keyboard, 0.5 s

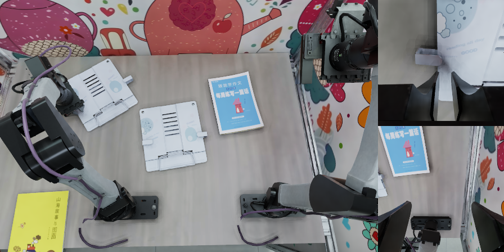R 302 491 304, -1 88 48, 100 0 2, 87. L -402 775 348, -20 94 28, 81 0 58, 17. Camera 810, -1 94 35, 100 1 0

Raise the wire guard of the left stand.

L> d44 r11 w7 k7 q33 l15
